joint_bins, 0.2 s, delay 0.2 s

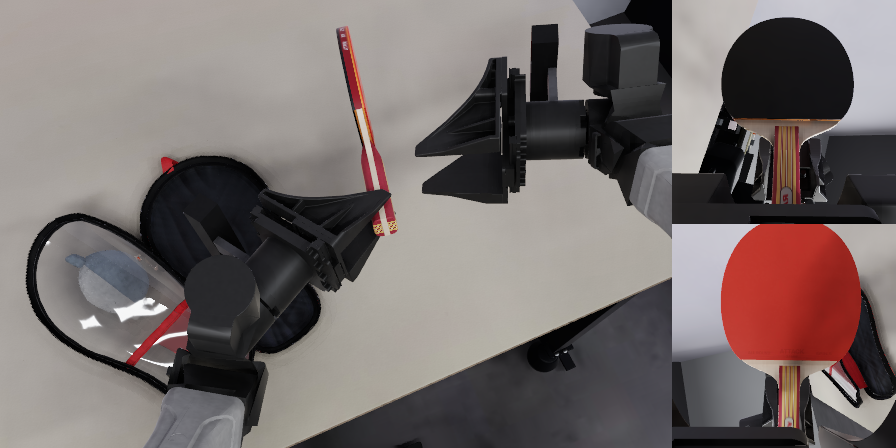R joints -11 104 76 -16 -72 55, 405 -156 224, 41 89 -22, -22 -14 -97, 59. L joints -29 109 56 51 28 -105, 384 -97 214, 54 -84 -3, 25 12 96, 26. Camera 137 37 841, 37 -13 -92, -33 -94 0

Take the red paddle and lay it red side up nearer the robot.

134 127 118 155 133 148 206 128 127 127 127 128 127 0
